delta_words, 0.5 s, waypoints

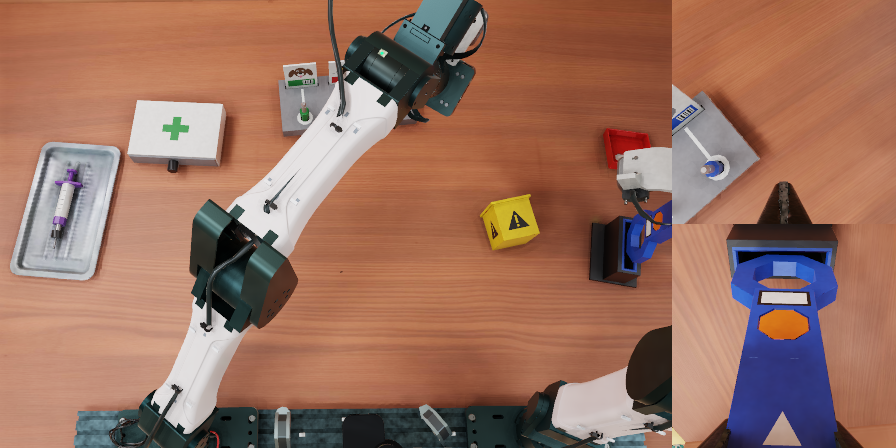R 436 674 246, 25 97 -4, 20 -1 98, 36. L 138 692 447, 35 79 51, 83 -1 -56, 0. Camera 897, -1 95 32, 100 1 0

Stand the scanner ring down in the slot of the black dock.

R down 17 near 6 tipnear 2 tipleft 1 close 12 L right 0
